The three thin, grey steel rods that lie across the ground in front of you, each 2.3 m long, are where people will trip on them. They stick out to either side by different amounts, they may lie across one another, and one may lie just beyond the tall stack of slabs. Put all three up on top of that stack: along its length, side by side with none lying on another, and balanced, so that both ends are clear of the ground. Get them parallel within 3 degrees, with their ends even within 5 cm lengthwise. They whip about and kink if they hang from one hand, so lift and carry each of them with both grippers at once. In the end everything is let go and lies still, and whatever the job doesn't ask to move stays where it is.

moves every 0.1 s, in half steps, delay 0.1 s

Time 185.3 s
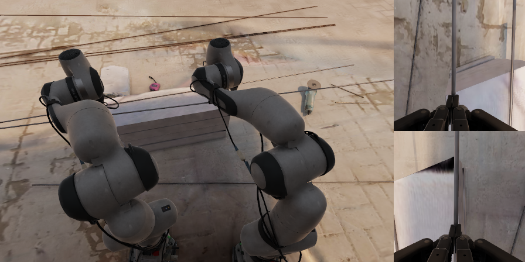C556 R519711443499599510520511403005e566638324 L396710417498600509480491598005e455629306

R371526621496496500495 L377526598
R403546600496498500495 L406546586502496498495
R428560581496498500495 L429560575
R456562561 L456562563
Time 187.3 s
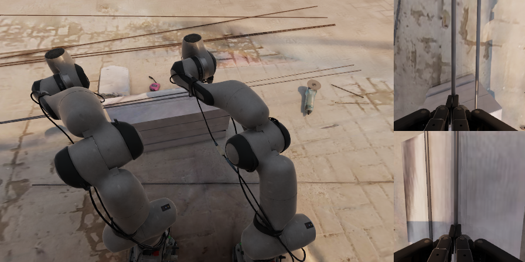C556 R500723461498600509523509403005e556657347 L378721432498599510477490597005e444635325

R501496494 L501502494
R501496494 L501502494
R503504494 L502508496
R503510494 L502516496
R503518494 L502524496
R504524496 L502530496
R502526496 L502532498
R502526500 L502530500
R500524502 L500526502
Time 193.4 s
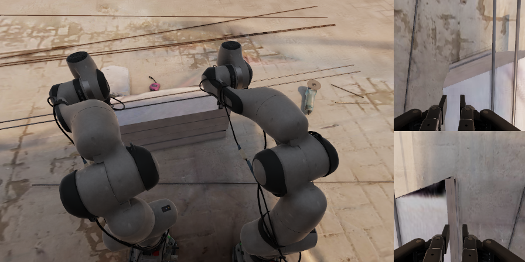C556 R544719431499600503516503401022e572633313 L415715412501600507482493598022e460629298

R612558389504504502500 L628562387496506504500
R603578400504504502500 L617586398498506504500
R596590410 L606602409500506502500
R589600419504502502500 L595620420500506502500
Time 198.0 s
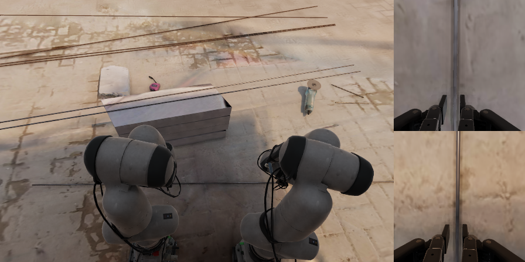C556 R619797374500600500502500400022e589635319 L474796370501600499498501600022e464631318

hold
hold
hold
hold
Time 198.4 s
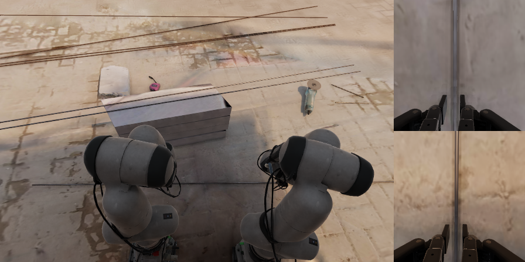C556 R619797373500600500502500400022e589635319 L474796370501600500498500600022e464631318

hold
R500508500 L502508500
R502514500 L502516500
R502524500 L502526500
R502534502 L504536500
R504540502 L508542499
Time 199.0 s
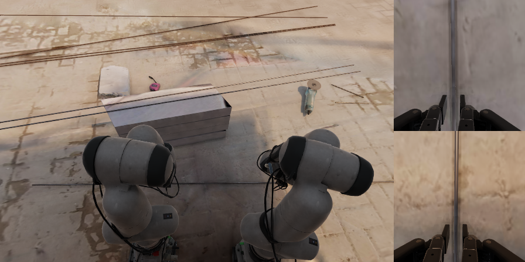C556 R618798373500600500503500400022e589636320 L472797371499600501500499600022e463632320

R506544501 L514544497
R506540501 L516540500
R509534505 L517534504
R509528507 L513526509
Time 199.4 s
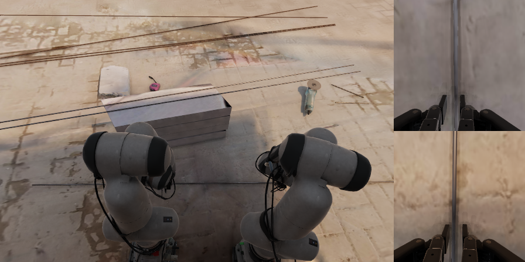C556 R618801372500600499503499400022e590637323 L473800369500600501499499600022e462633324

R509522509 L511522509
R509518511 L509520509
R511516511 L509518507
R511516511 L509516507
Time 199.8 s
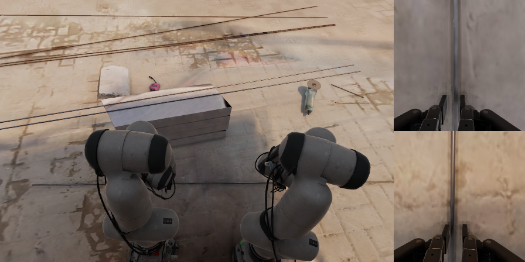C556 R618802372500600500503500400022e590638324 L473801370500600501499499600022e462634326

R509514509 L509516507
R507512507 L509514507
R502508504 L507512505
R500504502 L504508504
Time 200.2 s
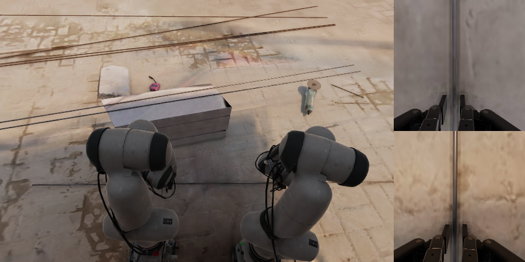C556 R619804373500600500502500400022e591639326 L474803370500600500498500600022e462635328

hold
hold
hold
hold
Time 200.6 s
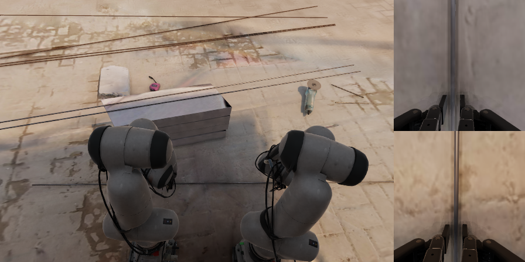C556 R619804374500600500502500400022e591639327 L474803371501600500498501600022e462635330

R500500498500500500478 L498498498500500502478
R500500498500500500478 L498498498500500502478
R500500498500500500481 L500498496500500500482
R500500496500500500491 L500498496500500500492
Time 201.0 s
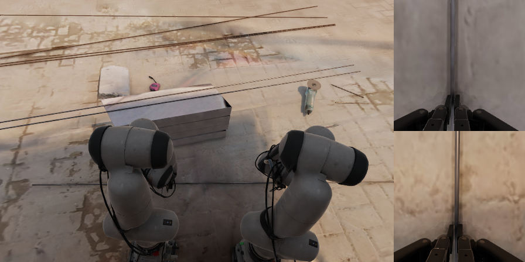C556 R619804374500600500502500400005e591639327 L474803371500600500498500600005e462635330

R500500496498500500495
R500500496498500500495
R500500496498500500495
R500500496
R500500496
R500500496
R500500496
R500500496
R500500496
R500500496
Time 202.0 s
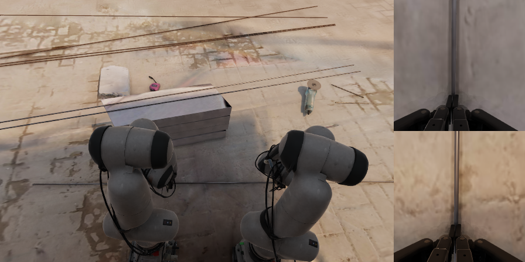C556 R619804374500600500502500400005e591639327 L474803371500600500498500600005e462635330

R500500496
R500500496
R500500496
R500500496
R500500496
R500474496 L500480496
R498448496 L500460498
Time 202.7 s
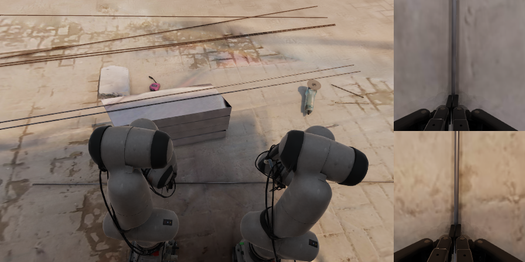C556 R619804374500600500502500400005e591639326 L474803371501600500497501600005e462635328

R490410501 L490422503
R479376510 L479388516
R451344529502500502495 L451356533504500504496e546460272
R432324541 L432334541506500503496
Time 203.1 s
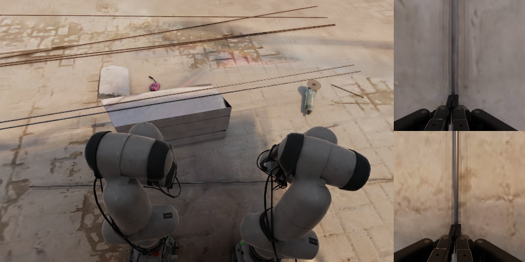C556 R618795376500600498504498400005e588635318 L473795370501600496496504600005e464632315

R413320553504498502495 L412330549506500503496
R401324558 L403336552506498501496
R398332564502498498495 L399344554
R398340564502498498495 L399350556504498500496
